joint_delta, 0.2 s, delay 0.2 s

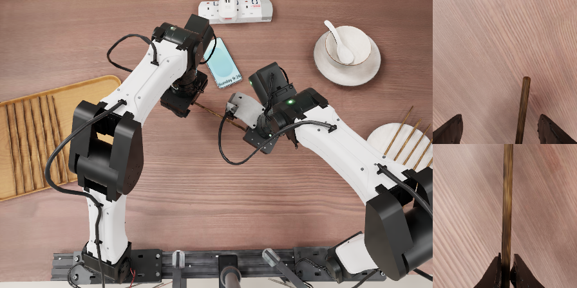R joints 28 94 64 -44 -10 -31, 291 -61 89, 15 27 -95, 86 -51 -1, 5. L joints -25 123 102 -72 -2 -83, 373 98 76, -4 5 -100, 87 -49 -7, 58. Camera 16 18 889, 30 1 -95, -1 -100 -1

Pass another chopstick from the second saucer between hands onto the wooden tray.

R505502514496493497495 L488483498505527491501
